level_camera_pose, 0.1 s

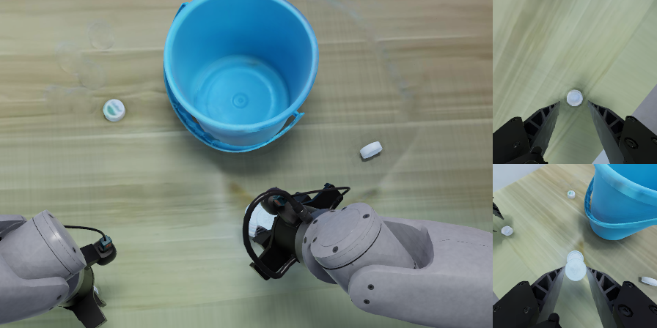R 32 972 187, -36 87 34, 69 -1 73, 31. L -232 1047 101, 0 100 0, 60 0 -80, 45. Camera 1097, 0 97 26, 100 0 0
R508743297464587534569499573031 L442762275500600500560500420045

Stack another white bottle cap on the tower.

R506744298464587534569500573024 L442765275500600500560500420045
